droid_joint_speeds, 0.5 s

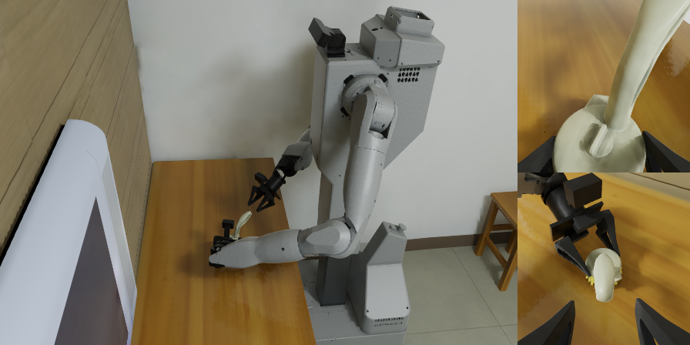R joints 4 -29 52 121 -27 -32 -26, 378 74 149, 71 50 -50, 57 -82 -1, 48. L joints 22 41 -47 -72 19 -18 76, 476 149 40, -27 -84 -47, -96 29 1, 66. Camera 536 1577 1343, -10 -82 -56, -99 12 0

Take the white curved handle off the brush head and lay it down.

[-0.04, 0.02, 0.01, -0.04, -0.01, -0.02, 0.02, 0.45, 0.00, 0.00, 0.00, 0.00, 0.00, 0.00, 0.00, 0.72]
